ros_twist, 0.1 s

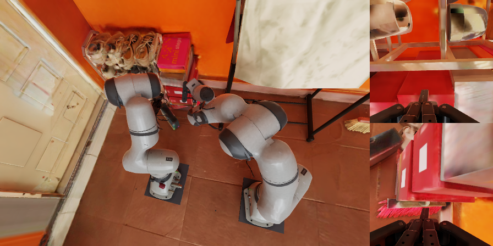R 528 217 333, 51 37 -78, 83 3 56, 0. L 495 442 290, 98 -18 -4, 3 -4 100, 0. Camera -106 -2 1326, 37 20 -91, 24 -96 -12

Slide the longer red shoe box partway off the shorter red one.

right_twist: {linear: {x: 0.018, y: 0.020, z: -0.001}, angular: {x: -0.05, y: -0.05, z: 0.08}}
right_gripper: {position: 0.000}
left_twist: {linear: {x: 0.002, y: -0.006, z: -0.001}, angular: {x: -0.09, y: -0.05, z: 0.00}}
left_gripper: {position: 0.000}
